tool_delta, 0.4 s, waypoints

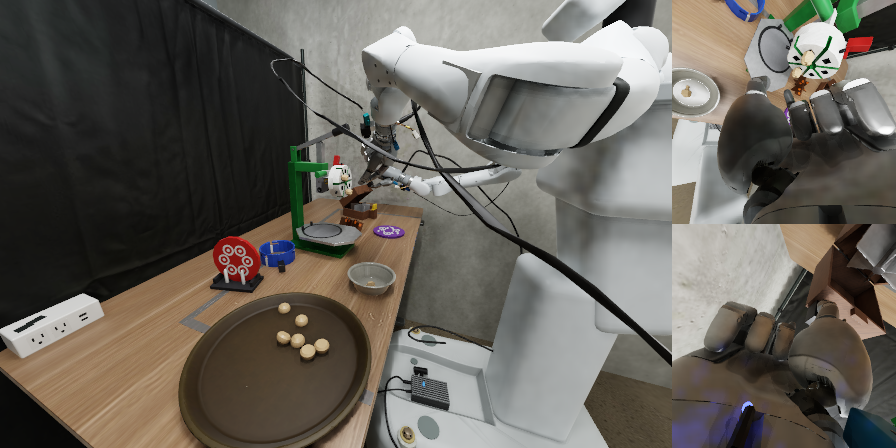R 196 222 1314, -74 50 45, 28 84 -47, 50, tips -25 -126 246, -21 -187 247, -3 -140 142, 17 -141 135, 35 -148 125. L 80 120 723, -66 69 29, 42 2 91, 30, tips -60 145 223, -59 184 224, -30 149 127, -9 151 124, 10 157 116. Camera 407, 0 34 94, 100 1 0

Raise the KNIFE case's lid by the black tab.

R496461513501500500502t500500500i500500500 L539528503495507501503t500501500i500499500
